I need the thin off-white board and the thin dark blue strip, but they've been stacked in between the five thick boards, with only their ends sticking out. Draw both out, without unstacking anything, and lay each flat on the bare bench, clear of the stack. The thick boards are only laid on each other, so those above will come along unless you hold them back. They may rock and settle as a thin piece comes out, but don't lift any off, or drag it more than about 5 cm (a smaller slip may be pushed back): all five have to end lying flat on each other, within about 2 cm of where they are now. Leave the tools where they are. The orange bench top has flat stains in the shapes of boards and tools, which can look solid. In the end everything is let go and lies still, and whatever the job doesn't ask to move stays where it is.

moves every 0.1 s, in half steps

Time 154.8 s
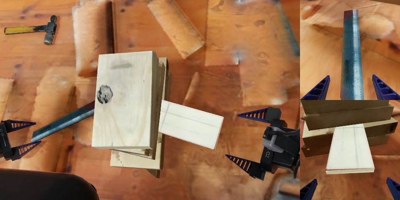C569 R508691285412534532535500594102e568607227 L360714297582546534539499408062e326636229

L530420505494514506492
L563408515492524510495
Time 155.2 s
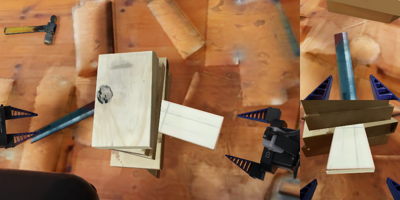C569 R508691285412534532535500594102e568607227 L373696301582555517524495403056e322618235

L593418516493528514500
L595416516495526516500
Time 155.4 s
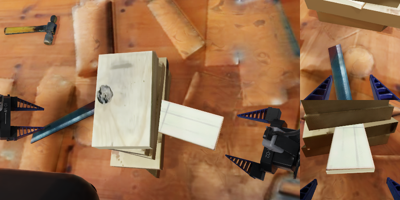C569 R508691285412534532535500594102e568607227 L383688302579561508515493401056e323612240

L599410517499524518500
L603410511501522518500
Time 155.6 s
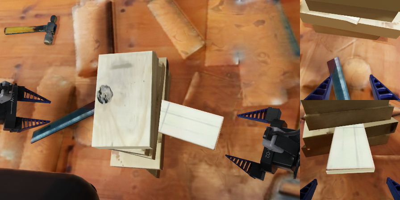C569 R508691285412534532535500594102e568607227 L393679304575567501509492401056e324608244

L603410509503520518500
L608416507505518520500
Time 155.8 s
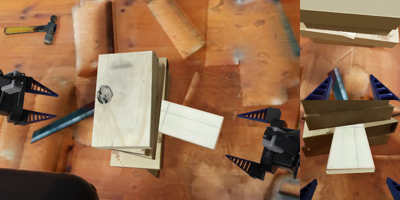C569 R508691285412534532535500594102e568607227 L403670305569572497504493400056e326607250

L614420505507518522500
L620428498511516523500
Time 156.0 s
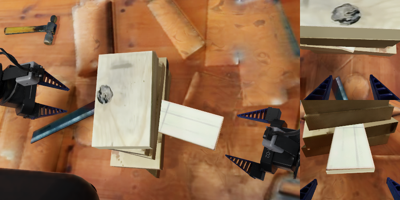C569 R508691285412534532535500594102e568607227 L415663306562578496500495400056e331609260

L622438498513514525500
L620454494513514527500
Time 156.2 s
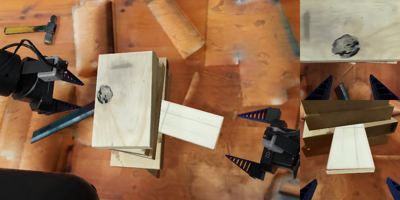C569 R508691285412534532535500594102e568607227 L427657306554584497497499400056e340609271

L618464494515510527500
L622480492517508529500e632440588
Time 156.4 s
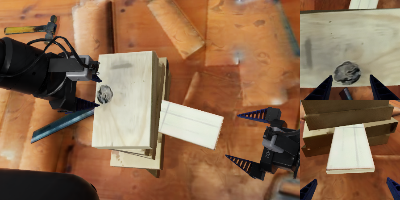C569 R508691285412534532535500594102e568607227 L440654305545589501494504400056e353605281

L626492492520508531500e656426573
L622508494520506533500
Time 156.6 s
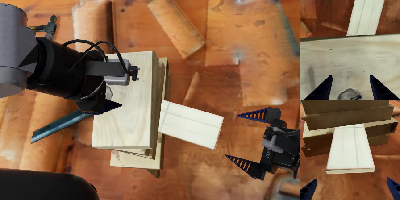C569 R508691285412534532535500594102e568607227 L453654304534594506491510401056e369599288

L618516494518504533500
L586516496513502523500e632450504
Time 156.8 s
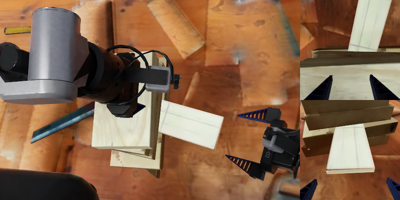C569 R508691285412534532535500594102e568607227 L465656303524596511489514402056e386595291

L556512499511500516500e586450488
L522506505506498508500
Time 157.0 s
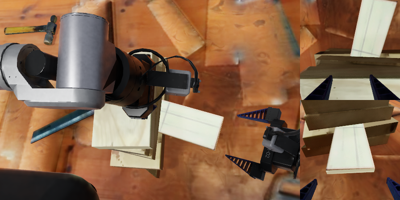C569 R508691285412534532535500594102e568607227 L469657303520597515488517402056e393590290

L506502500
hold
